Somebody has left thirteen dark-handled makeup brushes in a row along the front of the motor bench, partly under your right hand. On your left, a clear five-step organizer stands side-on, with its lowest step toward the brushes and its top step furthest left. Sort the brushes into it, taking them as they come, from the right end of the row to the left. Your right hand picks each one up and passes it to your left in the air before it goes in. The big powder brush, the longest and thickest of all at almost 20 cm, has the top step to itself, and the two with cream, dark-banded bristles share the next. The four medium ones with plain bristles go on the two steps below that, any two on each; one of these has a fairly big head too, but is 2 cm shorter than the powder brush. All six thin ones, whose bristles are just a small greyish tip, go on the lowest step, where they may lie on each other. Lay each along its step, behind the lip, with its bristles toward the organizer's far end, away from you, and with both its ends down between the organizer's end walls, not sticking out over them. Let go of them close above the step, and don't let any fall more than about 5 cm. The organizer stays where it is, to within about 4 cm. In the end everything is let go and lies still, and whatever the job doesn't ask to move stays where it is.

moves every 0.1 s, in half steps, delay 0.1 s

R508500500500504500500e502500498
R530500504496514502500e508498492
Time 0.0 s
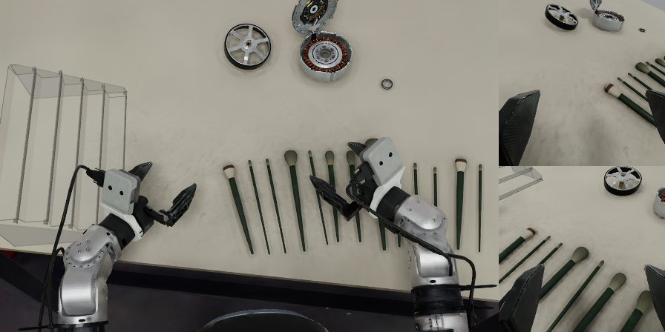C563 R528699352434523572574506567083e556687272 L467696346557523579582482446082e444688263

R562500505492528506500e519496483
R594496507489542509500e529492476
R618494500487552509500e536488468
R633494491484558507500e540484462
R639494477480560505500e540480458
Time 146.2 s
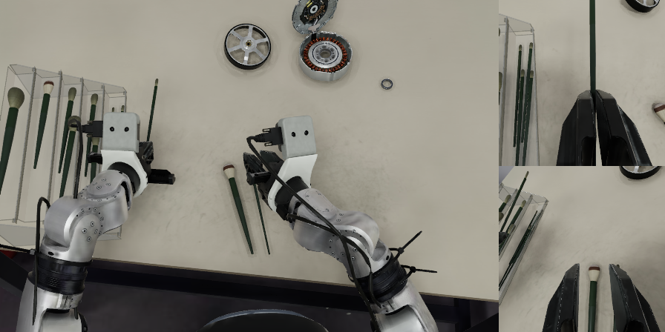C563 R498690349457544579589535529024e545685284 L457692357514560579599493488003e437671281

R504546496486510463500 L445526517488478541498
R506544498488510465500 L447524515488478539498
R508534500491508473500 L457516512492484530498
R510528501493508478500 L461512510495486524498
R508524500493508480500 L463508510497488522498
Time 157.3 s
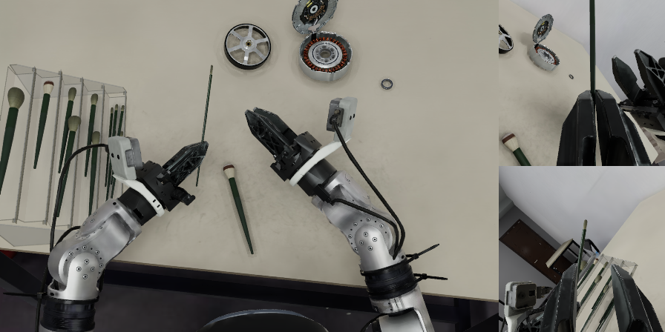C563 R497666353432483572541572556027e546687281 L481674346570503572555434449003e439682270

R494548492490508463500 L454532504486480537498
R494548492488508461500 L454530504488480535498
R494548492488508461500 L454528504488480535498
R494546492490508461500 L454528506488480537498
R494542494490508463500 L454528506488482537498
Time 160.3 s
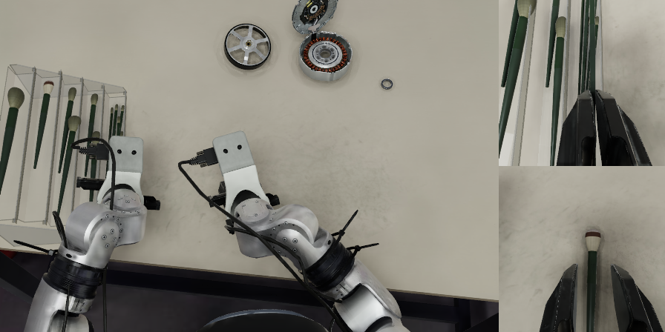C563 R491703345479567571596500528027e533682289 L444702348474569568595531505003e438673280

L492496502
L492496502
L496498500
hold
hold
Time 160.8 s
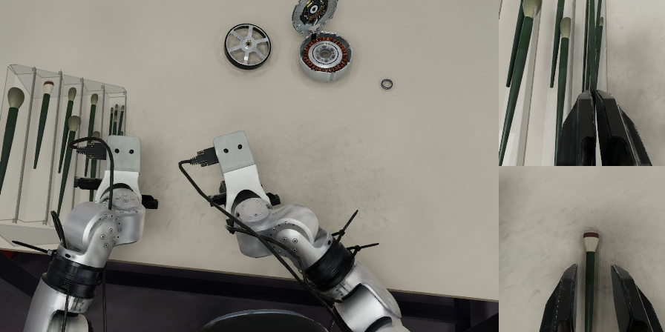C563 R491703346480567572596499528027e533682289 L443701348473568568595532506003e438673280

hold
hold
R500512500 L498508500
R500520500500502500500 L496516500
R496536500502504500500 L492532500
R494548498502504500500 L488546499
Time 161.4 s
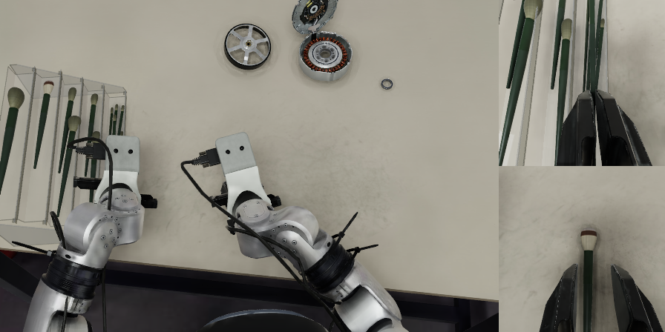C563 R492705346481567572597500526027e533683288 L442702349473568569595531506003e437673280

R496546498 L488544499
R496536500 L488536499
R496524500 L492526500
R498516500 L494520498
R496508500500500500473 L496514498500500500514
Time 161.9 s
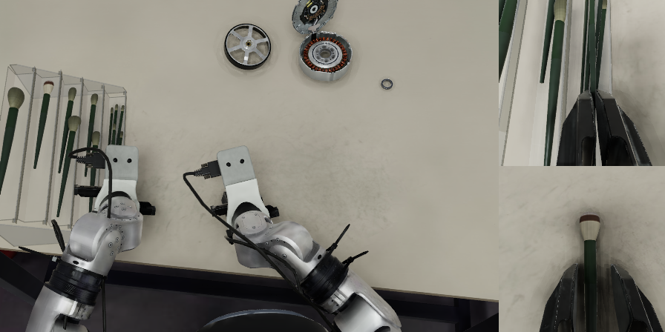C563 R491714345483567573597500524027e533685286 L440709349473568569595531506003e437675278

R496504500500500498473 L498510496498500500508
R496502498500498498486 L498506498
R498502498500498498491 L498506496
R498502498500498500491 L498506496
R498502498500498500491 L500504498
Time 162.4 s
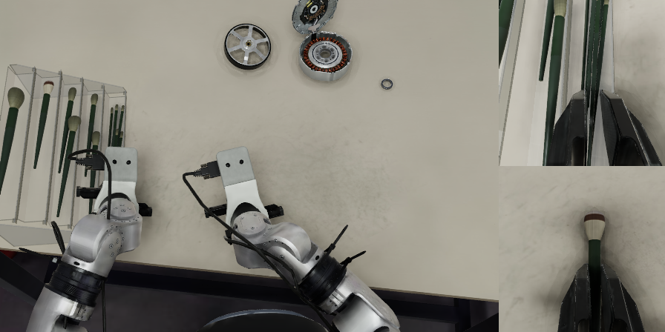C563 R491714346483566573597499523010e533685286 L440710349473568568595531507011e437675278

R498492498 L504490498
R498482498 L508478498
R498462498502498504491 L518456499502502494515
R498442504503498512491 L526440499505504488515
R500436508507496522491 L536444498509510476509
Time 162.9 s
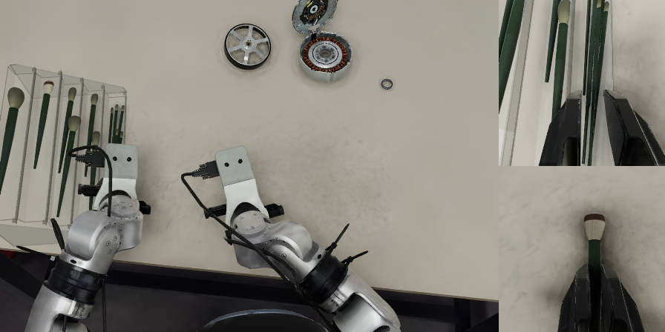C563 R491711345482566573597499525010e534685286 L441706348473568568595531506020e437674278

R501440510510494533491 L540452498512516467500
R499444510512494539491 L542460498514518461500
R497444510512494541491 L546464496514520457500
R499442512514494541491 L546462496514520457500
R499442510514492543491 L546460496516518457500
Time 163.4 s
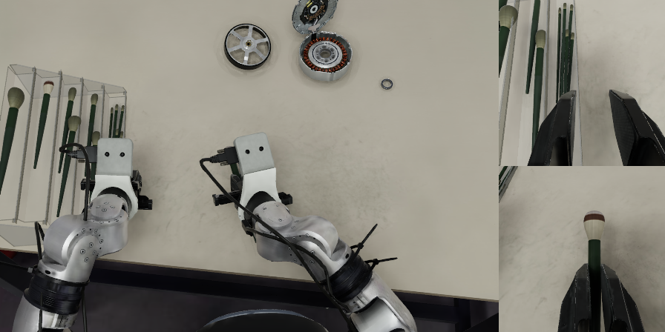C563 R491701347465556575594518529010e539685285 L449697348498566575600507497025e434673275

R501442512514494543491 L544460498516518457500
R501440512514494543491 L544458498516518457500
R503440512514494541491 L540458498514518457500
R505442512514494541491 L542458496514518457500
R505440512514494541491 L540458496514518457500
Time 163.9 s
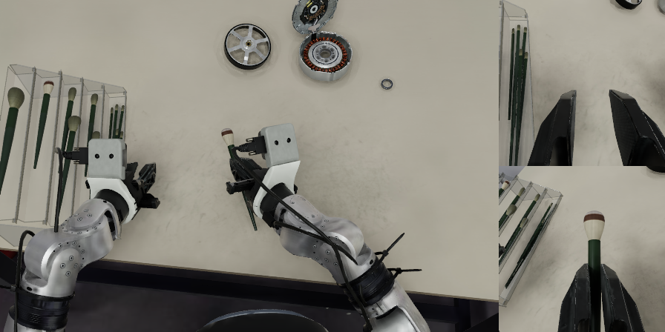C563 R491691349448537577583541537010e544686282 L458690347527553580596477483025e432675271

R507440512514494541491 L540458496516518457500
R509440513514494541491 L542458494514518457500
R511444511512496541491 L540460494514518457500
R513446513512496541491 L538460496514518457500
R511446513512496541491 L536462496514518455500
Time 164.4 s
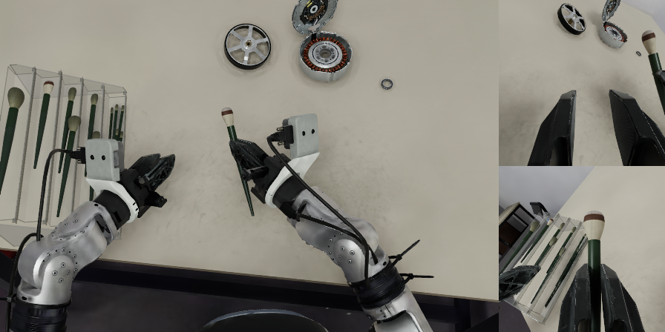C563 R491680351436513576567559546010e545687281 L467682346552532579581453466025e433677269

R511446513512494541491 L536460494514518457500
R513446513512494541491 L534462494512518457500
R515448513512496541491 L534460494512518457500
R513446511512496541492 L534462494512518457500
R513442511514494539491 L536460492514518457500
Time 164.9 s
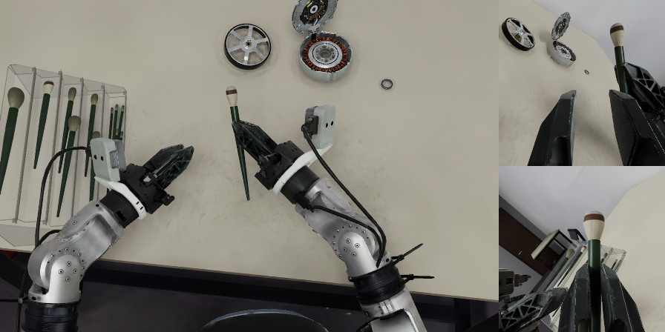C563 R492671353432488573545571554010e543688281 L476674345569506573557435451025e436680269

R513442511514494539492 L536460492514518457500
R513444511514494539492 L538460492514518457500
R513446511512494541492 L538460494514518459500
R511456511510496533492 L530468494512516467500
R512466507507498524492 L522476495507512476500
